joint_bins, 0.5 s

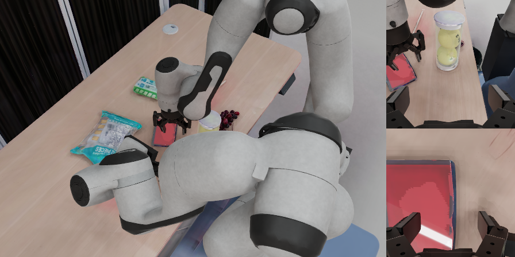R joints 21 19 4 -140 -4 158 45, 436 -45 23, -1 -1 -100, -88 -47 2, 64. L joints -14 -26 31 -161 -41 115 86, 314 172 219, -4 -79 -61, -100 4 1, 85. Camera -83 614 1135, 33 -50 -80, -84 -55 0

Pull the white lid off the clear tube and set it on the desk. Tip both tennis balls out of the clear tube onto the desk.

129 91 129 126 136 94 131 254 109 137 130 121 99 139 146 255
